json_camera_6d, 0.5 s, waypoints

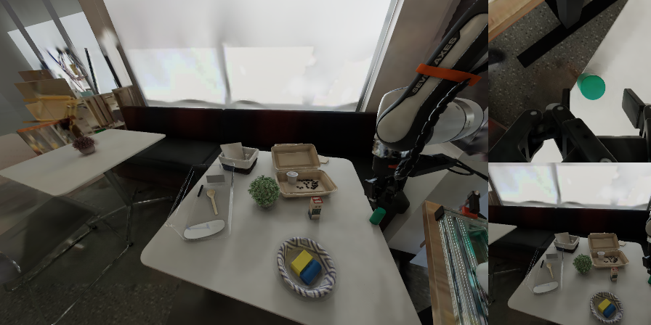R 452 134 522, 13 94 32, -97 19 -17, 56. Camera 518, -7 -83 -56
{"arm": {"position": [0.452, 0.134, 0.522], "rotation": [0.223, 0.292, -0.930, -0.967, 0.189, -0.172], "gripper": 0.056}}

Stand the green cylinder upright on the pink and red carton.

{"arm": {"position": [0.457, 0.167, 0.532], "rotation": [0.221, 0.295, -0.930, -0.967, 0.193, -0.168], "gripper": 0.056}}
